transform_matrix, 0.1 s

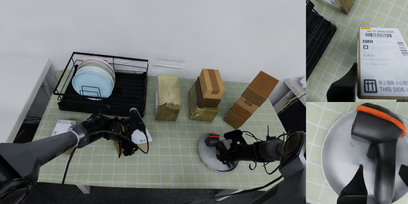R 257 -427 32, 32 8 -94, 22 -97 0, 70. L 314 -13 118, 23 -34 -91, -93 -35 -10, 80. Camera 0 4 765, 60 -16 -79, -12 -99 11
right matrix: 0.921 0.223 0.320 0.257 0.209 -0.975 0.078 -0.427 0.329 -0.005 -0.944 0.032; gripper: 0.070
left matrix: 0.290 -0.930 0.227 0.314 -0.872 -0.355 -0.338 -0.013 0.395 -0.100 -0.913 0.118; gripper: 0.080

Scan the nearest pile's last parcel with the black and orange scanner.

right matrix: 0.921 0.223 0.320 0.257 0.209 -0.975 0.079 -0.426 0.330 -0.005 -0.944 0.031; gripper: 0.030
left gripper: 0.040
